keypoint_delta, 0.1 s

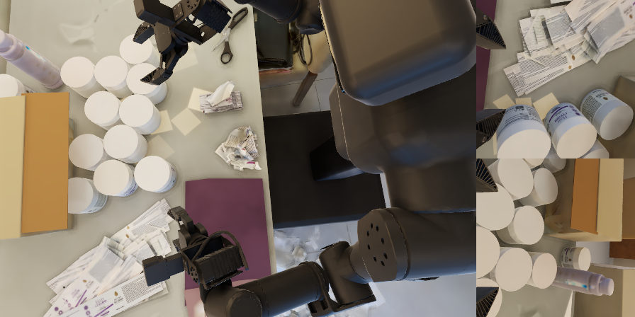R -263 671 366, -80 57 -19, -23 0 97, 108. L -170 771 -51, -53 81 25, -12 -36 92, 78. Camera 880, 0 99 17, 100 0 0

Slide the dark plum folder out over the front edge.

L493503486496504485516505522
